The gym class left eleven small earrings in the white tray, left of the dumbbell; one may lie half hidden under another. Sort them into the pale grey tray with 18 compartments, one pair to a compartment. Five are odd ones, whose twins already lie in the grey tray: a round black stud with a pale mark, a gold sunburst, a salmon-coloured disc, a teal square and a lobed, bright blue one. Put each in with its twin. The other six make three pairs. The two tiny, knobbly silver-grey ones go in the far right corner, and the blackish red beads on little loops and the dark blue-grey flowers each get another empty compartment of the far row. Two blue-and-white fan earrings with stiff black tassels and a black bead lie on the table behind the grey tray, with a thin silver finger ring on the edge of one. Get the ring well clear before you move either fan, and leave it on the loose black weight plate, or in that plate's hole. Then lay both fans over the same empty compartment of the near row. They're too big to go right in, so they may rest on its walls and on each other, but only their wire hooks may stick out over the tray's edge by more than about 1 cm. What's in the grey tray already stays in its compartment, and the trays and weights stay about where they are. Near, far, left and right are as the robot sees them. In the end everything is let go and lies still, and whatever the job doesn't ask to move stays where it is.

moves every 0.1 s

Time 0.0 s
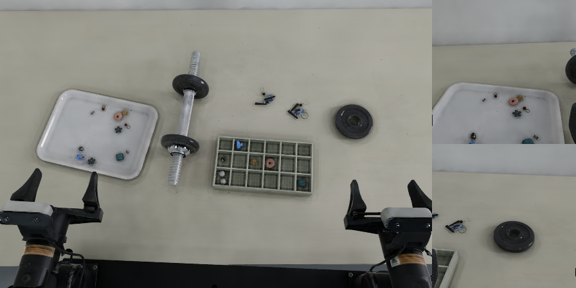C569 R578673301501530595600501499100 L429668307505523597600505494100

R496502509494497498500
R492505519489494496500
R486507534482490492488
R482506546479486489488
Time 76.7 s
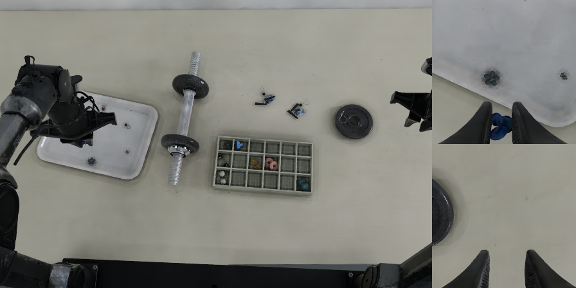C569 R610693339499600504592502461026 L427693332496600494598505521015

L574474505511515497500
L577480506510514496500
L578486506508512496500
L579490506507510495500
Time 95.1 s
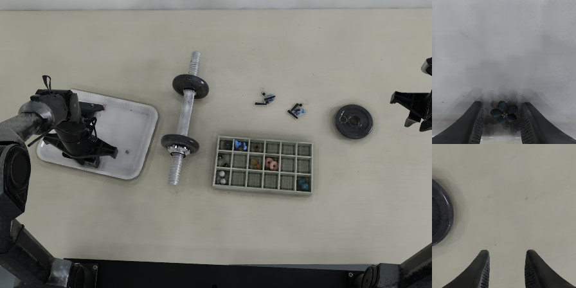C569 R610693339499600504592502461026 L424715327497599484598499479028

L500504498499499500495
L500504498499499500495
L500503498499499500492
L500503498499500500492
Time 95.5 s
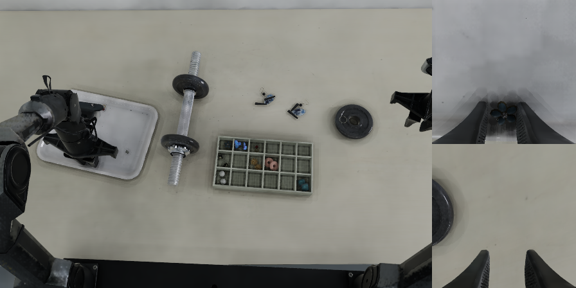C569 R610693339499600504592502461026 L424715327497599484598499480020

L500504498499500500492
L500504498499500500493
L500504498499500500493
L500503498499500500495
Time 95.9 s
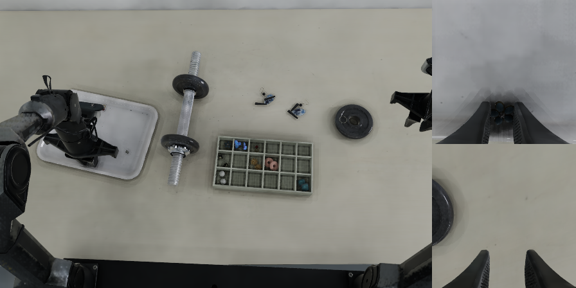C569 R610693339499600504592502461026 L424715327498599484598499480017

L500503498499500500506
L500496498
L500488498
L500472498
L500457499
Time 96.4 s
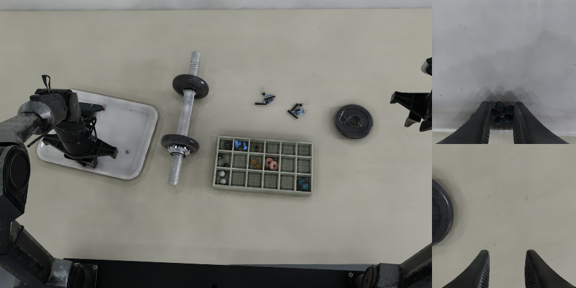C569 R610693339499600504592502461026 L424713326498598482598499480017

L500461502
L500473504
L500485504
L500488505
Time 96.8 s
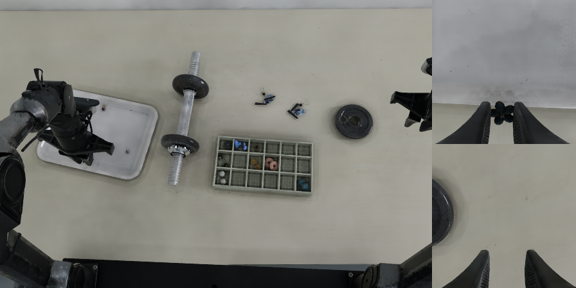C569 R610693339499600504592502461026 L424708326497598481598499480017

L500489505
L500489505
L500491504
L500494503
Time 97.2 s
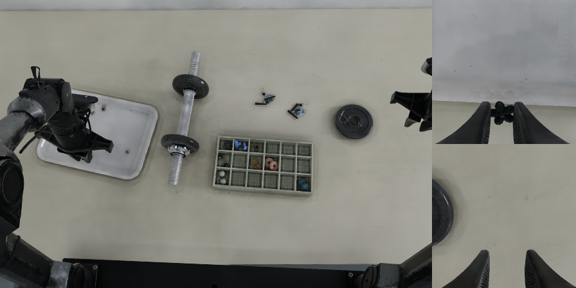C569 R610693339499600504592502461026 L424705327497598483598499480017

L500497501
hold
hold
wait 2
L505491501501501500500
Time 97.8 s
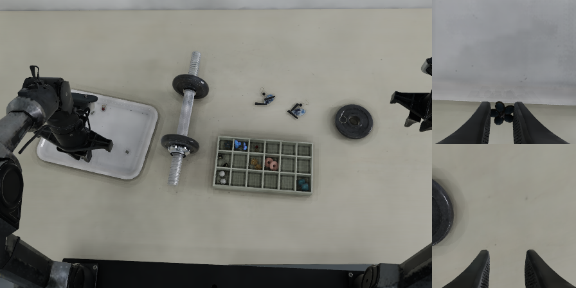C569 R610693339499600504592502461026 L424704327497599483598499479017

L509483501
L522469504506505500500
L534461505511508500500
L551459507515511499500
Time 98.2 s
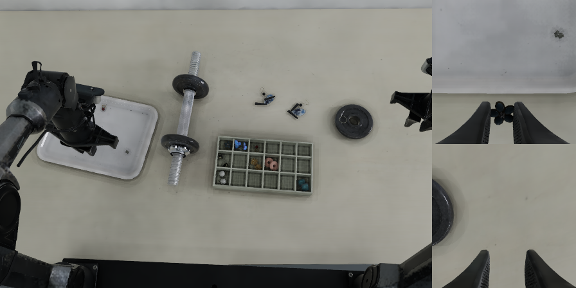C569 R610693339499600504592502461026 L431694328496600491596501472017

L561462509517512497500
L569470510514512496500
L573477511512511495500
L576486511509509494500
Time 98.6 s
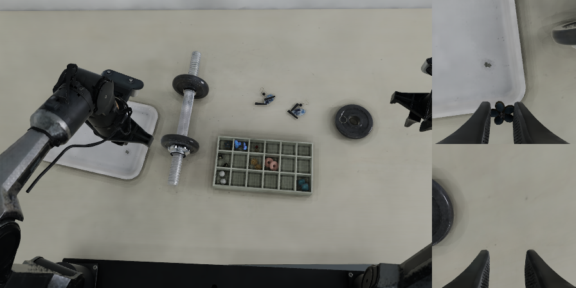C569 R610693339499600504592502461026 L454684331500600507590503457017

L578492511506507494500
L578502511502505495500
L579509511500504496500
L576519510498502497500
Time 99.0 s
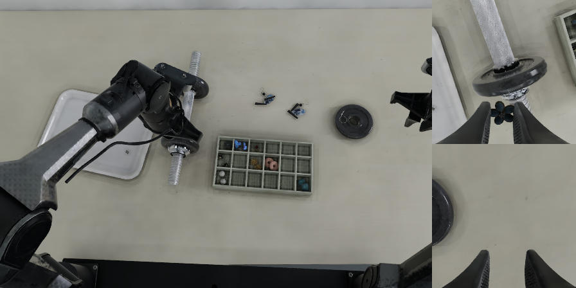C569 R610693339499600504592502461026 L480683334506599510587500450017

L574526508497501498500
L565538507495499500500
L556546505495498502500
L538547503495497503500
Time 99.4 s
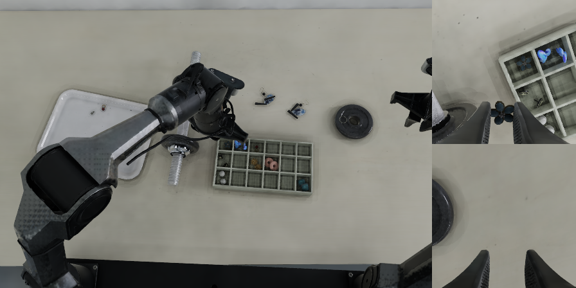C569 R610693339499600504592502461026 L500695337506600505586498449017

L525545501495497503500
L513534501497497502500
L508526502
L506518502
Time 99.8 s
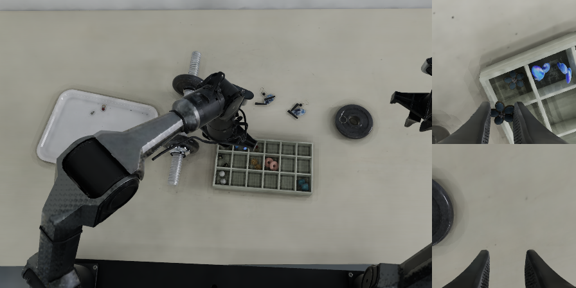C569 R610693339499600504592502461026 L503706336502600501587499451017

L506515502
L504511500
L503509499
L502507499
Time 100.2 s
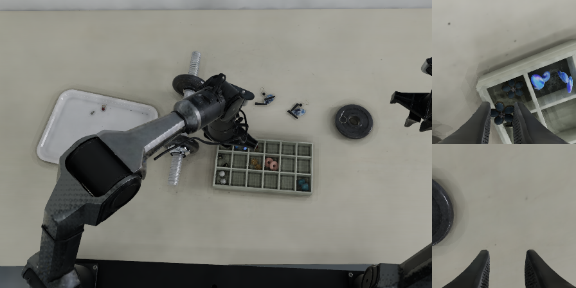C569 R610693339499600504592502461026 L504707337503600502587498451017

L502506499
L502506499500499499514
L502506499500499499506
L502506499
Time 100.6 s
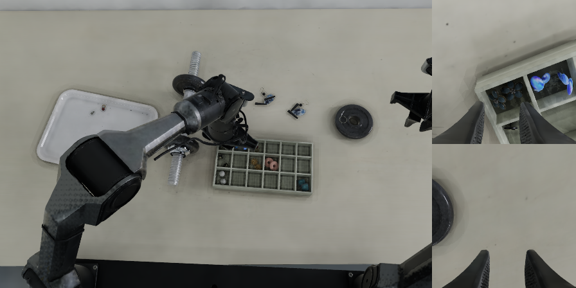C569 R610693339499600504592502461026 L504708337503600502587498452025

L501503499
L501502499
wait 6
L500491500
L500482500
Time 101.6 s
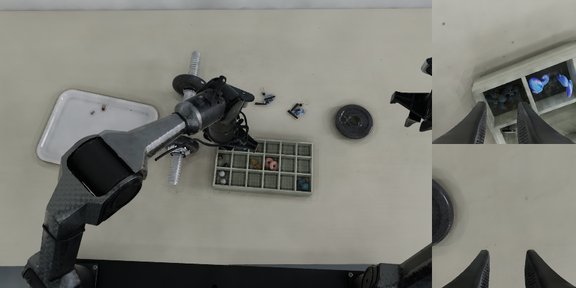C569 R610693339499600504592502461026 L505709337504600502588498452023

L493466502502499499500
L487451505504499497500
L468446512506496496500
L450450517505493496500
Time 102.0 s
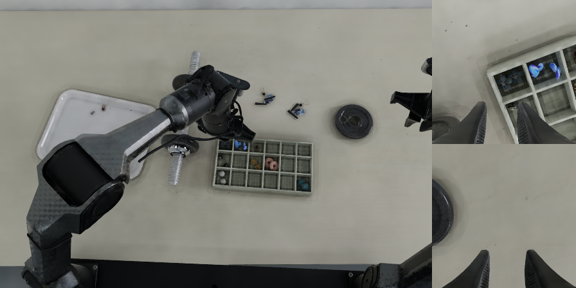C569 R610693339499600504592502461026 L501695339508599507589496454023

L433464520503490498500
L427474521502489500500
L425485520500488501500
L424492520499488502500
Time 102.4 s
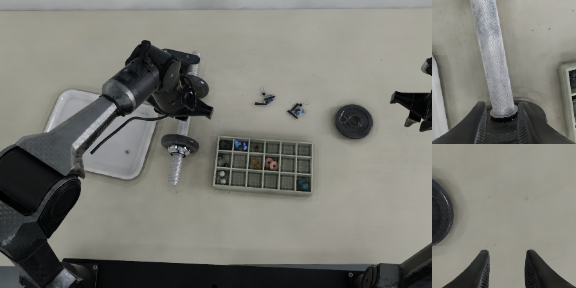C569 R610693339499600504592502461026 L477688347508599510595496468023

L424500520497488502500
L425505519496488502500
L426511518496487502500
L428517518495487502500
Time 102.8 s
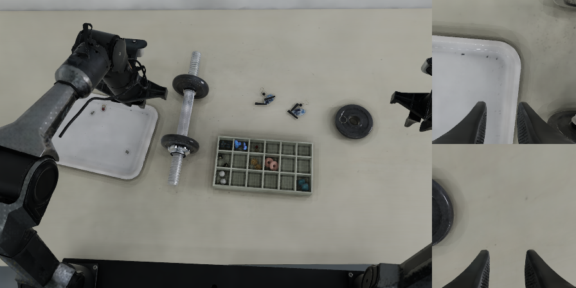C569 R610693339499600504592502461026 L452690355504600508599497484023

L433524516494489502500
L438527515495490501500
L450525514497492500500
L460523514499493500500
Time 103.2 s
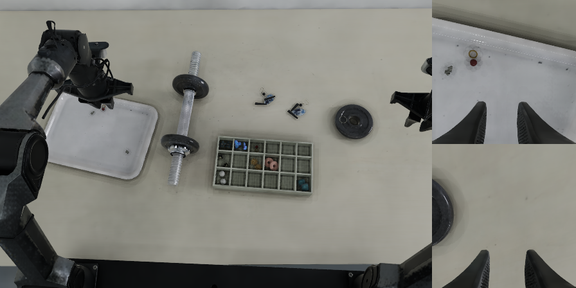C569 R610693339499600504592502461026 L433700358502600501600498497023

L472517512501495500500
L480512510502497500500
L489505508
L494501505
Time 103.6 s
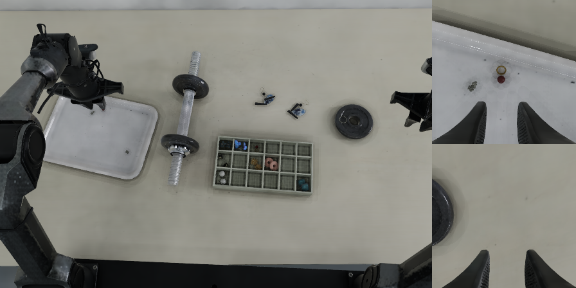C569 R610693339499600504592502461026 L427704360502600502600498502023

L497498504
L497497503
L497497503
L497497503
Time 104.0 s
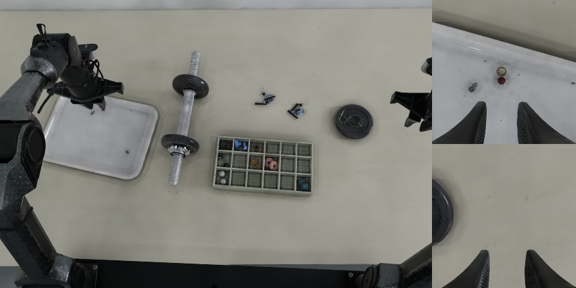C569 R610693339499600504592502461026 L427704361502600502600498501023

L497498503
L498498502
hold
hold
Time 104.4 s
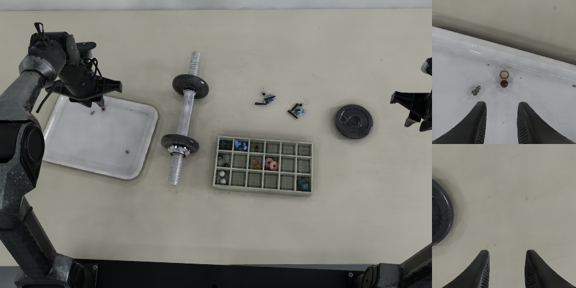C569 R610693339499600504592502461026 L426704362502600503600498501023

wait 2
L502510501499500500500
L503520504
L503527504
L502529504
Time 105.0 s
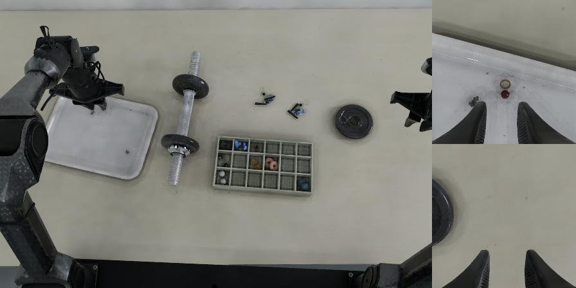C569 R610693339499600504592502461026 L426710362502600502600498501023

L502525502
L502521499
L502514498
L502509498
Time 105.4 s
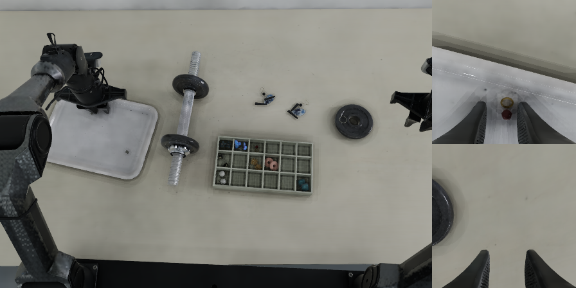C569 R610693339499600504592502461026 L426715363502600502600498501023

L502505498
L502505499
L502505498
L502505498
L502505499499500500495
L502505499499500500495
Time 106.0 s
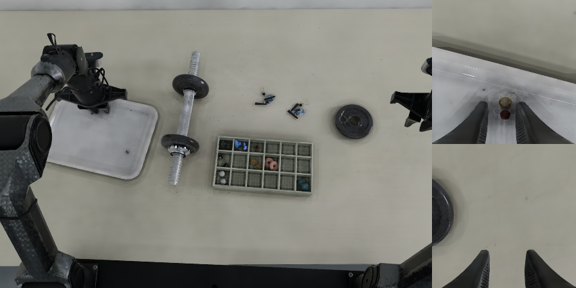C569 R610693339499600504592502461026 L427715363503600503600497501020

L501504499499500500492
L500504499499500500492
L499504499499500501494
L497504499499500501495
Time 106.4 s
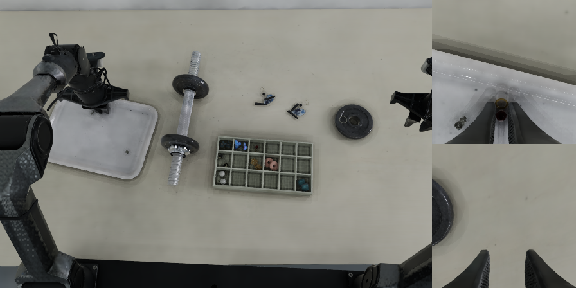C569 R610693339499600504592502461026 L428715363503600503600497500009

L496504498499500501495
L496504498499500501495
L497504499499500501495
L497504499499500501495
L497497498499500501506
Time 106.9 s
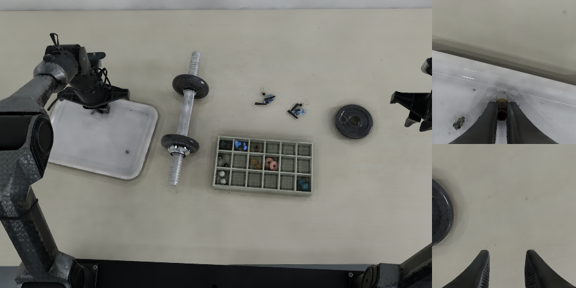C569 R610693339499600504592502461026 L428715363503600503600497500008

L496489499
L496473498
L496458498
L496461500
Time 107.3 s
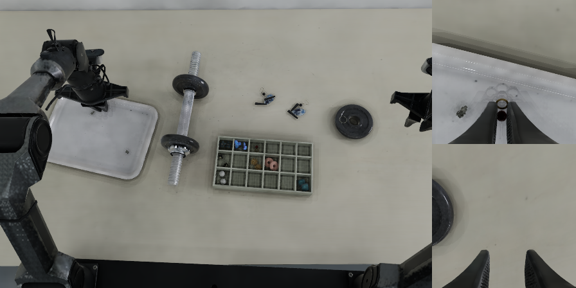C569 R610693339499600504592502461026 L428710363503600502600497500008

L496472501
L496484500
L496489499
L496489499
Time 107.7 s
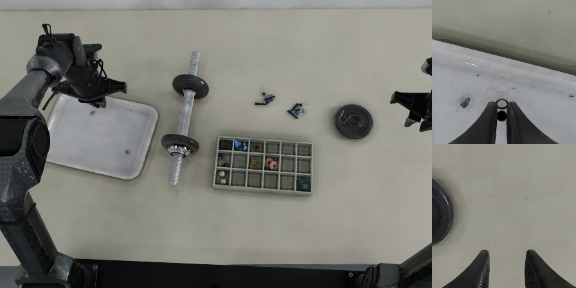C569 R610693339499600504592502461026 L428707363503600502600497500008

L496489500
L497490500
L497493501
L498497500
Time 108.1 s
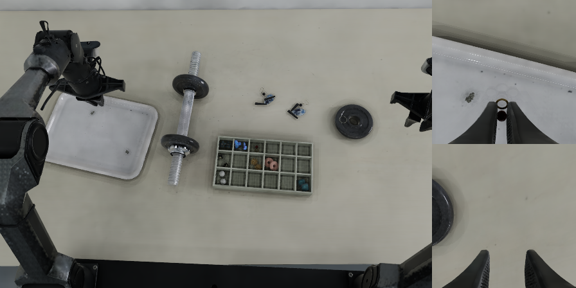C569 R610693339499600504592502461026 L428705363502600502600498500008

hold
hold
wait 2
L508492498
L515485496500501500500
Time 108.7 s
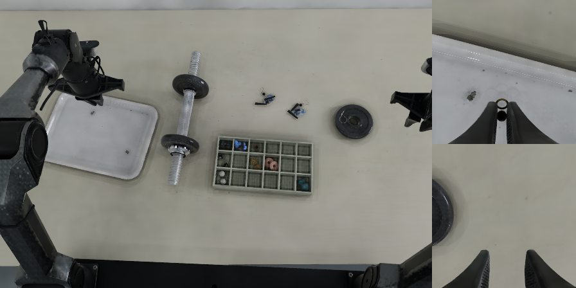C569 R610693339499600504592502461026 L428704363502600502600498501008

L534476491501503499500
L552472487502506499500
L569474482503507499500
L577480478502507499500
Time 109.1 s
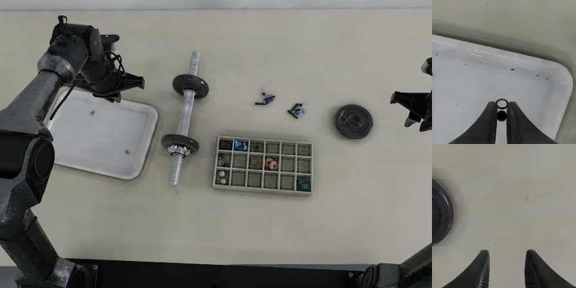C569 R610693339499600504592502461026 L444694359503600506600497495008

L580487475501505498500
L580492475500504498500
L580496474500503498500
L581498475501502498500
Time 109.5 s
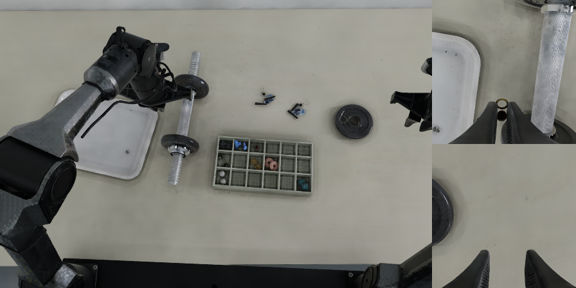C569 R610693339499600504592502461026 L471690351506600507599495490008

L582502477501501497500
L582506478501500497500
L581513478500500497500
L580517477500500496500
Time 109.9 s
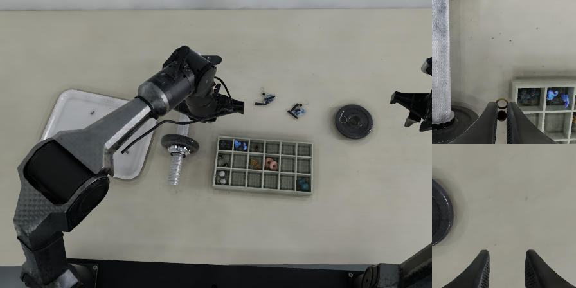C569 R610693339499600504592502461026 L498691344510599509599491488008

L576524478500500497500
L573529479500500497500
L558535484
L544538489
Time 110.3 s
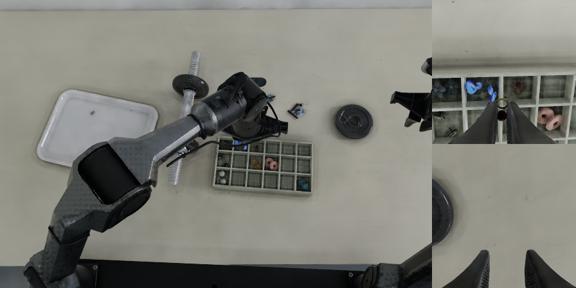C569 R610693339499600504592502461026 L518698337512599508599489488008

L526533495
L514528499
L507520501
L505517501
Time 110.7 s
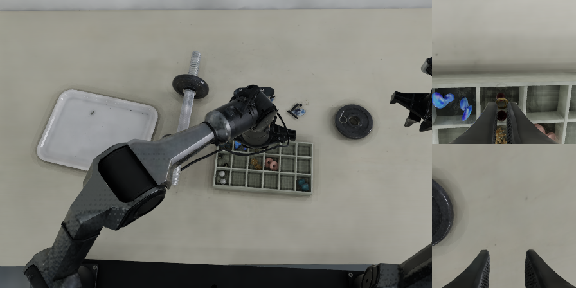C569 R610693339499600504592502461026 L524707336512599509599489489008

L503513499
L502511498
L502508498
L502507498
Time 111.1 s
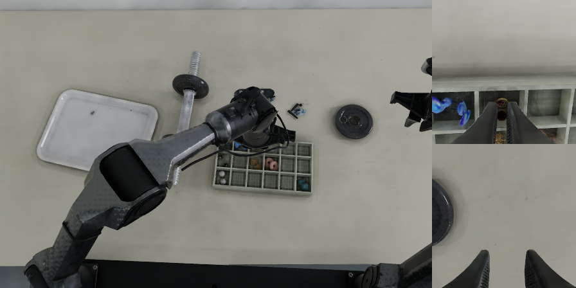C569 R610693339499600504592502461026 L524708336512599509599489489008

L502507498499500500514
L502507498499500500506
L502506498
L502504499
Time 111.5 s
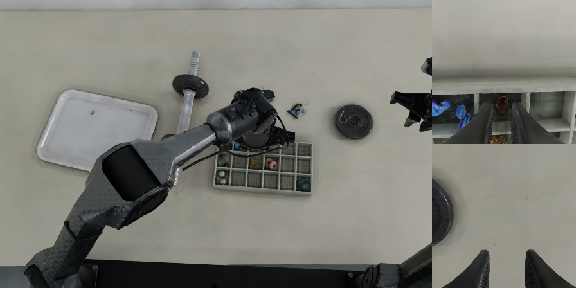C569 R610693339499600504592502461026 L524710336512599509599489489014

L502501499
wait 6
L500490500
L500481500
L490466502502503500500
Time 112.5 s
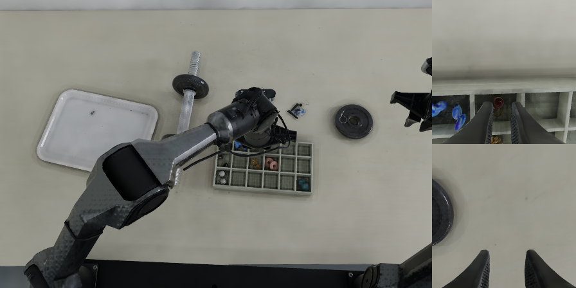C569 R610693339499600504592502461026 L524708336512599509599489489014

L480453503503506499500
L458450509503510501500
L437456514503512504500
L421470517501514507500
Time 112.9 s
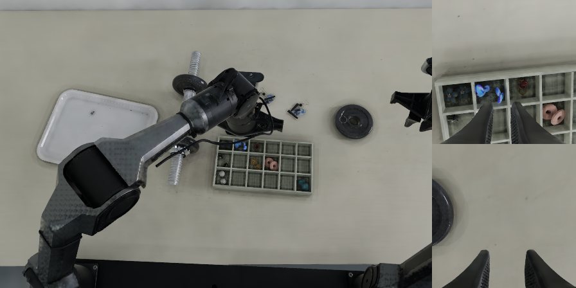C569 R610693339499600504592502461026 L513693339514598511597489479014

L415479516501516508500
L414488516500518508500
L414492516500519508500
L415497516499519508500
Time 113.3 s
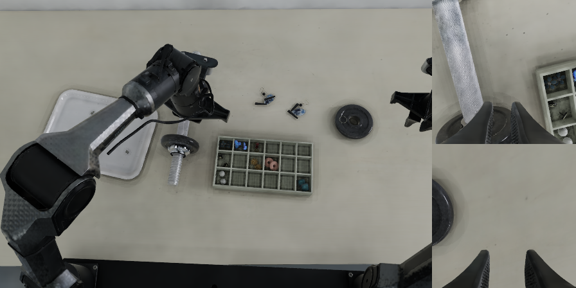C569 R610693339499600504592502461026 L486689346508599509592497462014

L415500514498519507500
L416504514497518507500
L416508513496518506500
L417512513495516505500
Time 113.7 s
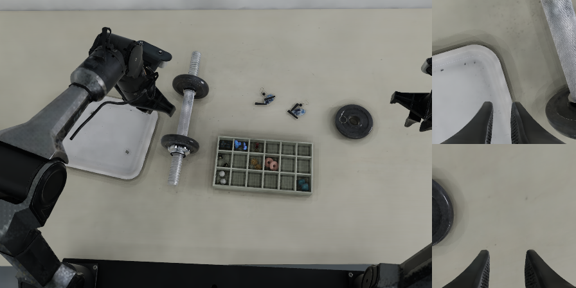C569 R610693339499600504592502461026 L459690352503600506584501445014

L418516512495515504500
L422522511495511503500
L426526510495509502500
L438526509495506501500
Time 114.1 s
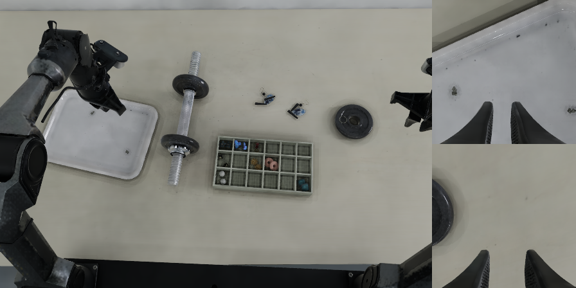C569 R610693339499600504592502461026 L433698356500600500577500437014

L448524510497504500500
L463517509
L475513507
L486507505
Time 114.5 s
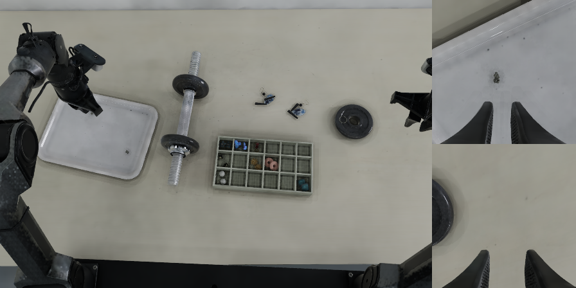C569 R610693339499600504592502461026 L421704358500600498576498436014

L493503503
L497500502
L498499501
hold
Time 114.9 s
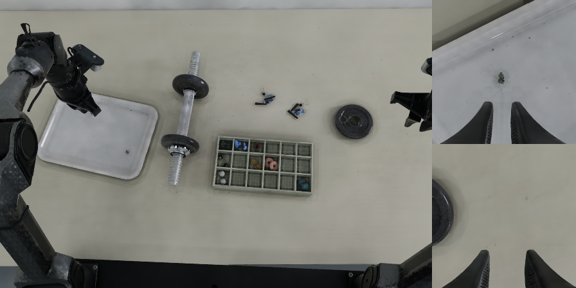C569 R610693339499600504592502461026 L420704358500600498576498435014

hold
L501509504
L503519506499500500500
L503527505
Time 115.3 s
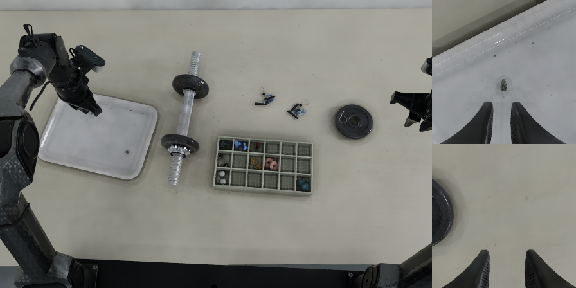C569 R610693339499600504592502461026 L421708360501600498576498435014

L502529502
L502524500
L502521498
L502514497
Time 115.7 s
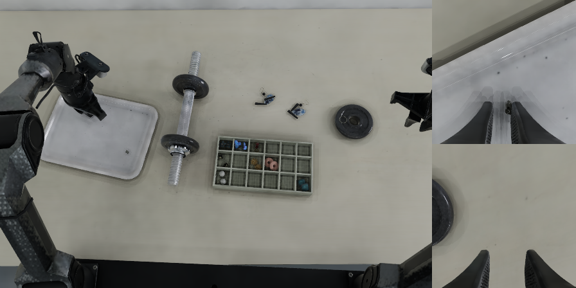C569 R610693339499600504592502461026 L420715361501600498576498434014

L502509497
L502507496
L502506496
L502506496
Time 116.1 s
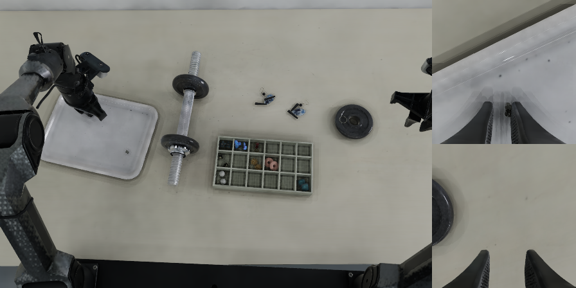C569 R610693339499600504592502461026 L420715361500600499576499434014

L502507495
L502507495498500500495
L502506495498500500495
L501506496498500500495
L500506496498499500495
